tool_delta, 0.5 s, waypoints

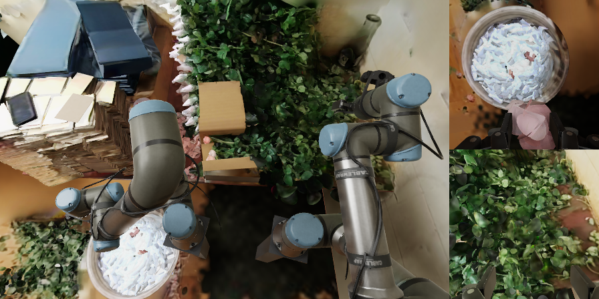R 432 661 502, 11 87 48, 97 2 -25, 87. L -506 1063 220, -1 100 0, 21 1 98, 48. Camera 1098, 0 88 48, 100 0 0

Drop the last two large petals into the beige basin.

R500500500500500500501 L500500501500500500512
